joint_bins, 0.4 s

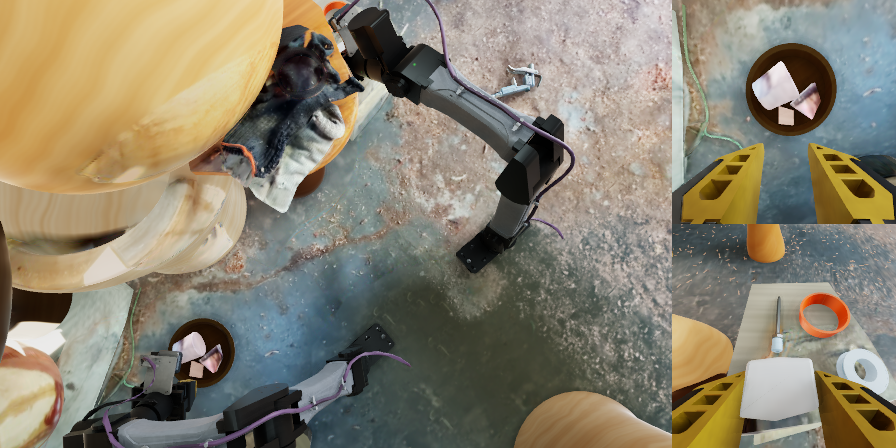R joints 8 110 100 -33 7 5, 533 -175 227, 74 -1 -67, -1 -100 1, 56. L joints 59 119 107 -82 12 102, 227 543 124, 15 -16 -98, -68 -73 2, 39. Camera 174 145 994, 11 -9 -99, -64 -77 0

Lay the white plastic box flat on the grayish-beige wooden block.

128 129 128 128 127 129 117 128 128 128 128 128 128 110
